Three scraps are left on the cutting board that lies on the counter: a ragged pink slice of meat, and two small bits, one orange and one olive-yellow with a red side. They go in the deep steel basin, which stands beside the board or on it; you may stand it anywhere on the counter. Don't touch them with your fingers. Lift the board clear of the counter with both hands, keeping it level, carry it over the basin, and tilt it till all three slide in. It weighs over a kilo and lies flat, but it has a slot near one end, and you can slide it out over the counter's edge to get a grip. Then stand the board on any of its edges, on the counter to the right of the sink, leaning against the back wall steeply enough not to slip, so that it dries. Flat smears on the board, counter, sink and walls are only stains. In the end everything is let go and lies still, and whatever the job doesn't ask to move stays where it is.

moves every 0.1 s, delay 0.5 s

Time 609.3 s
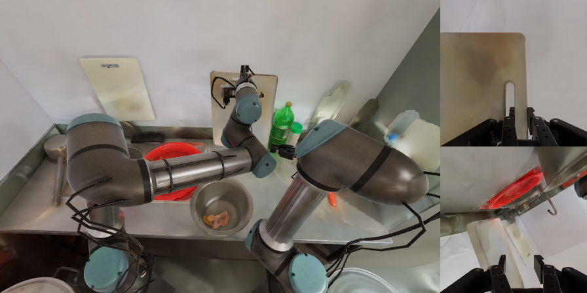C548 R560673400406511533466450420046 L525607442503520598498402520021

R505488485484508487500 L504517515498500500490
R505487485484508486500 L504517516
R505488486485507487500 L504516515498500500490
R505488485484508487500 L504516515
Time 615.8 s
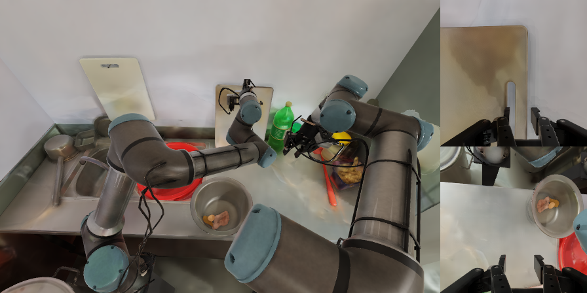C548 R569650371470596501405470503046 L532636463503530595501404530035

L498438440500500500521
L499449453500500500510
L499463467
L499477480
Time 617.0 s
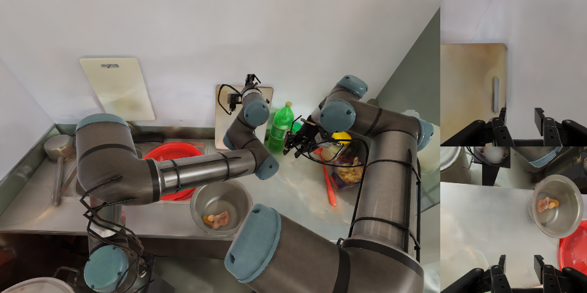C548 R569650371470596501405470503046 L531618442503529596501404529046

L500502502
L500502501
hold
hold
hold
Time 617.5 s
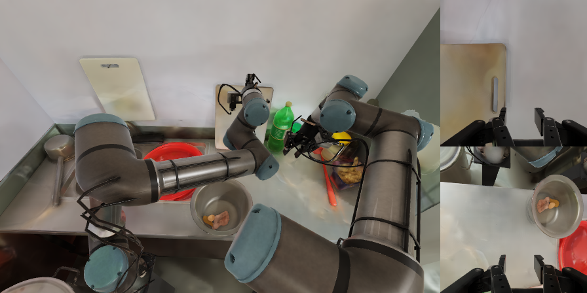C548 R569650371470596501405470503046 L531618442503529596501404529046

hold
hold
hold
hold
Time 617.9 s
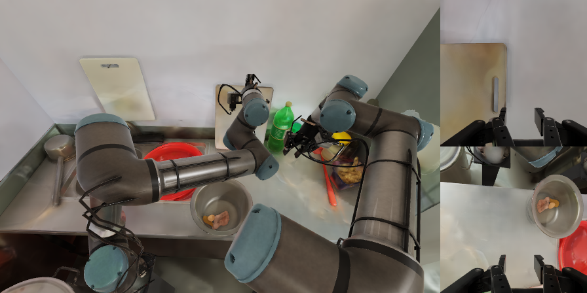C548 R569650371470596501405470503046 L531618442503529596501404529046

hold
hold
hold
hold
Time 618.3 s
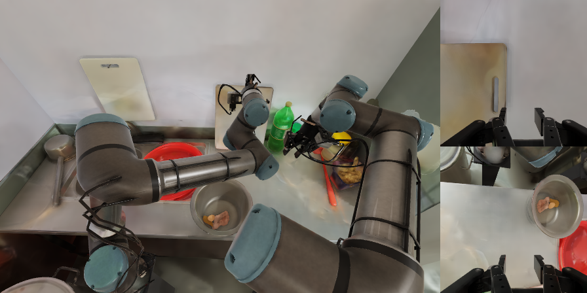C548 R569650371470596501405470503046 L531618442503529596501404529046

hold
hold
hold
hold
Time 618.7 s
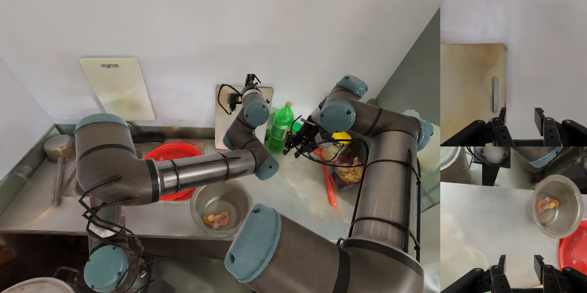C548 R569650371470596501405470503046 L531618442503529596501404529046

done
